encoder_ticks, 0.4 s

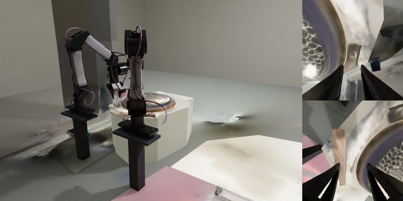R joints 40 84 49 -47 -7 -83, 185 -36 81, 3 17 -98, 83 55 12, 60. L joints -13 85 49 -50 3 107, 237 157 73, 5 -6 -100, -86 50 -7, 38. Camera -694 -806 455, 77 56 -30, 59 -81 0
2507,3003,2603,1515,1974,1101,60,1901,3020,2600,1480,2081,3268,38

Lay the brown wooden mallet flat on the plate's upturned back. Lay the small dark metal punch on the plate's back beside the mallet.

2513,3019,2583,1468,1984,1128,65,1860,3023,2578,1464,2042,3268,38
